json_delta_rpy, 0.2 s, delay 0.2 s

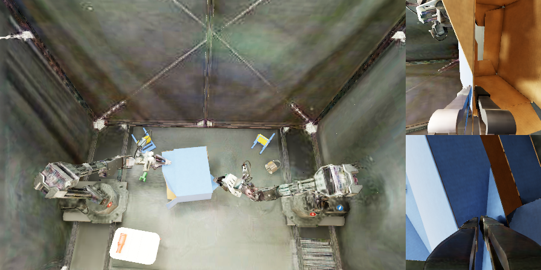R 83 -47 132, 42 74 -52, -22 -47 -85, 0. L 154 171 154, 14 -94 -30, -4 29 -96, 2. Camera -234 23 1239, 44 -1 -90, 2 -100 1

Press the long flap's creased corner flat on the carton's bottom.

{"right": {"position": {"x": -0.9, "y": 7.0, "z": -5.2}, "rotation": {"roll": 0.0, "pitch": 0.0, "yaw": -0.2}}, "left": {"position": {"x": 0.3, "y": -0.4, "z": 0.8}, "rotation": {"roll": -0.1, "pitch": 0.1, "yaw": 0.1}, "grip": 0.00}}
